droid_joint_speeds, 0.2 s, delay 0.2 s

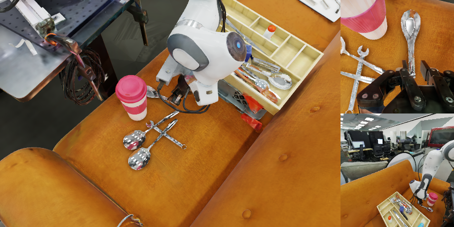R joints 4 74 1 -102 -4 149 1, 395 29 60, -44 -7 -89, -12 99 -1, 30. Camera 611 -325 730, -25 38 -89, 85 53 -1

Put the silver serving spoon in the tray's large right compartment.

[-0.05, 0.01, 0.03, 0.01, -0.06, 0.01, 0.00, 0.66]
